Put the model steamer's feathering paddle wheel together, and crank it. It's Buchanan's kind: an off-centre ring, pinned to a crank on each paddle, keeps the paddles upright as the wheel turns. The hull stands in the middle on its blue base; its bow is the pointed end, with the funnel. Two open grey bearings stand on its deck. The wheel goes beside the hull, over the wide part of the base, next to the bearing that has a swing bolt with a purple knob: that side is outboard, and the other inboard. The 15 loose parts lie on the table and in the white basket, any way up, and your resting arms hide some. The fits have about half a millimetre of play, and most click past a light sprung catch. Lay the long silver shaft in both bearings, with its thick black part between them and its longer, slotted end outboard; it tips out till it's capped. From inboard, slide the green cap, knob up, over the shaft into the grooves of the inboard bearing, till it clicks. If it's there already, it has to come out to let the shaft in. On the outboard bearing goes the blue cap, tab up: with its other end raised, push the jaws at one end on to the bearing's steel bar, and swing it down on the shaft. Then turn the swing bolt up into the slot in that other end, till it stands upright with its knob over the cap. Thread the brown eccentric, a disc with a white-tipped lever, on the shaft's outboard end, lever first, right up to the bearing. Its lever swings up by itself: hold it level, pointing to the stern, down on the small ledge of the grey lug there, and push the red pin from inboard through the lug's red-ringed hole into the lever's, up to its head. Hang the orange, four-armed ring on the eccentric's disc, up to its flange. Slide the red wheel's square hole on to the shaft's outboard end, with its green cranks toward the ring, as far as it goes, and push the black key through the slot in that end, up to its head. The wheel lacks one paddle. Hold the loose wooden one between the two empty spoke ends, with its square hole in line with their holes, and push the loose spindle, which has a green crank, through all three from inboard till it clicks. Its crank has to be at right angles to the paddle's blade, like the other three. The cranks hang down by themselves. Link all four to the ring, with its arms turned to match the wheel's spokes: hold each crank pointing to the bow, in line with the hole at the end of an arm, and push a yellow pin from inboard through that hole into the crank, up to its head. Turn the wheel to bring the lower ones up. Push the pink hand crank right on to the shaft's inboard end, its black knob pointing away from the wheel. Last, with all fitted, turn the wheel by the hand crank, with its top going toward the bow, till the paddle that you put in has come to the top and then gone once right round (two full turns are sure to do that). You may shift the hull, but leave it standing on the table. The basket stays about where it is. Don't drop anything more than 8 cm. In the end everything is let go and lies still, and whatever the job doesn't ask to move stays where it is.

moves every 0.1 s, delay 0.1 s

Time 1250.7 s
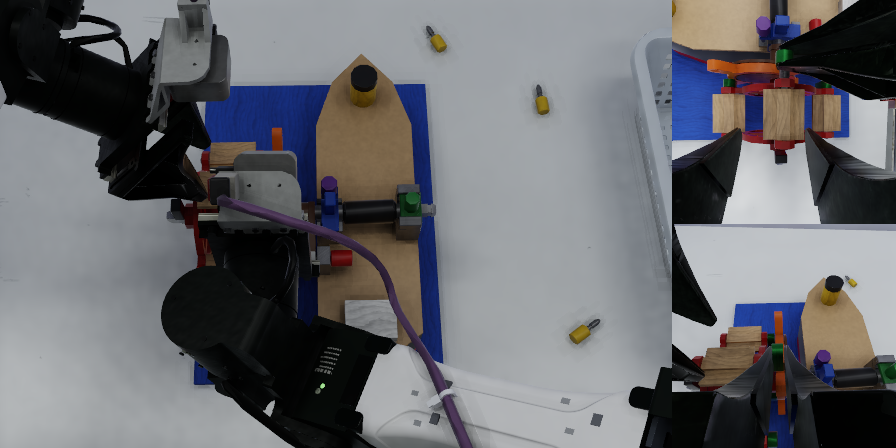C568 R487671333501513599600496500009 L475671333578563493501488401049

R492499501500498503492
R491500501500498503492
R491500501500498503492
R491499501500498504492
R492499502500497505492
R493498503500497506492
R491498503500497507492
R490498503500496507492
R489498503500496507492
R489498503500496507492
R488498502500496507492
R486498501500495507492
R487498501500495507492
R487498501500495506492
R487498501500496506492
R487498501500496506492
R487498501500496506492
R487498501500495506492
R487498501500495506492
R487498501500495506492
R487498501500496506492
R488498501500496506492
R489498501500496506492
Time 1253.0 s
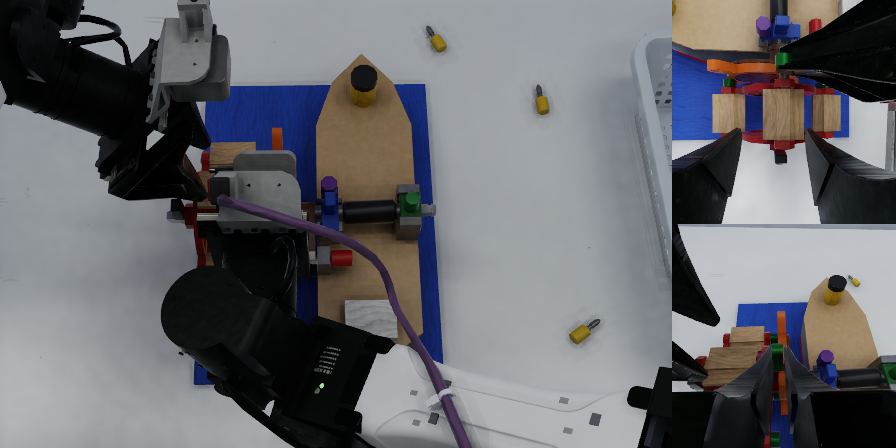C568 R486671333500513599600497500009 L475671333578563493501488401049

R490498501500497506492
R490498501500497505492
R490498501500497506492
R490498501500497505492
R490498501500497505492
R490498501500497505492
R490498501500497505492
R490498501500497506492
R490498501500497505492
R491498501500497505492
R492498501500497504492
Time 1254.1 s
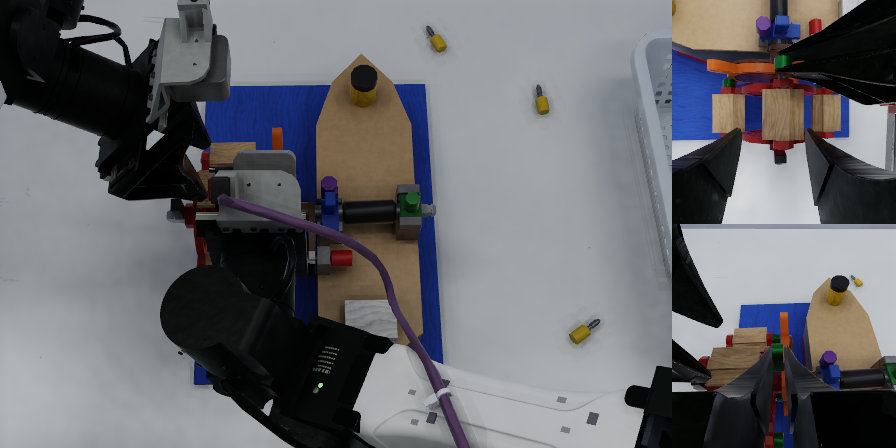C568 R485671333500513599600499501009 L475671333578563493501488401049

R492498501500497504492
R492498501500497504492
R492498501500497504492
R492499500500497504492
R493498500500497504492
R493498500500497503492
R493498500500497503492
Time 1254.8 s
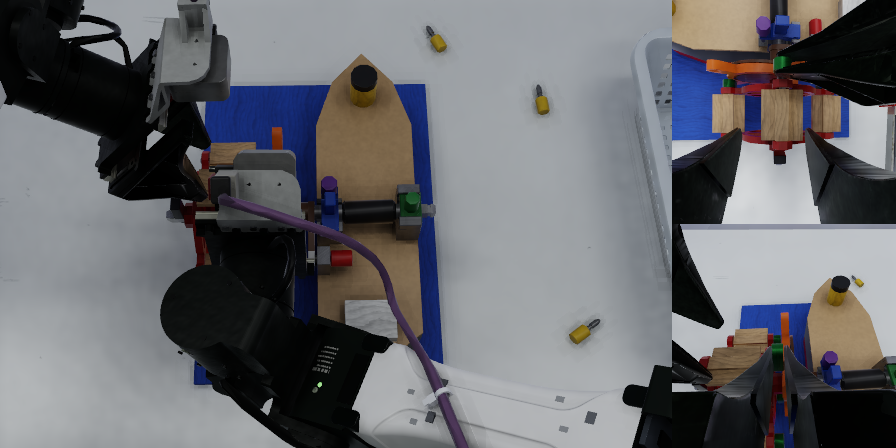C568 R485671333500512599600499500009 L475671333578563493501488401049

R493498500500497503492
R493499500500497503492
R493498500500497503492
R491498500500496504492
R490498501499496505492
R487497499499495505492
R485497497499494506492
R484497496499494506492
R482496495499493506492
R480496494499492507492
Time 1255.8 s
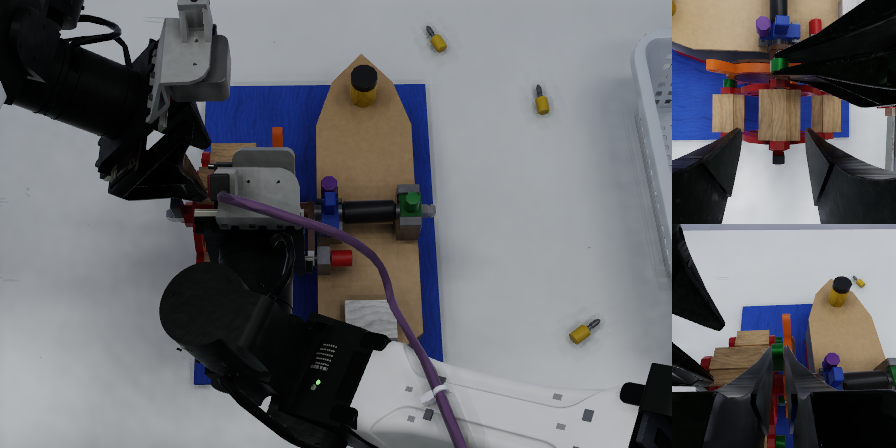C568 R485671334500512599600500500009 L475671333578563493501488401049

R481496494499492507492
R482496494499492507492
R483496494499493507492
R483496494499493507492
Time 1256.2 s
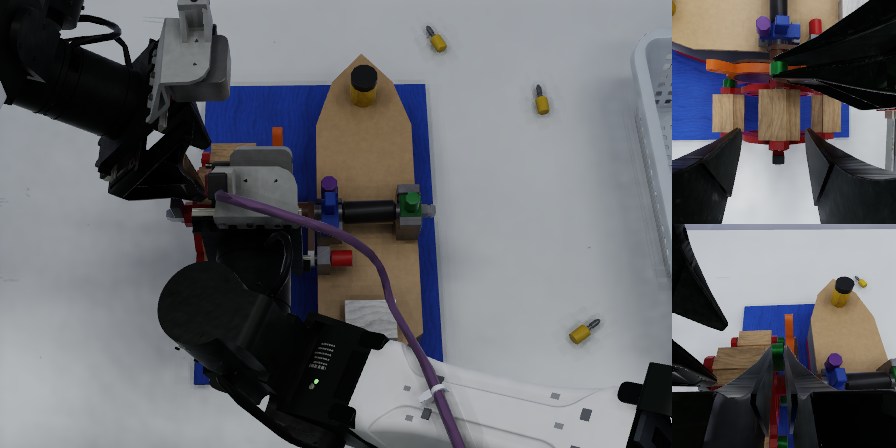C568 R484671334499512599600500501009 L475671333578563493501488401049

R483496494499493507492
R483496494499493507492
R483496494499493507492
R483496494499493507492
R484496494499493507492
R484496494500493506492
R484496494500493506492
R484496494500493507492
R484496494500493507492
R489498493500495503492
R494500492500498500492
R494500492500498500514
R493500492500498500512
R493500492500497500511
R499501495
R499501496
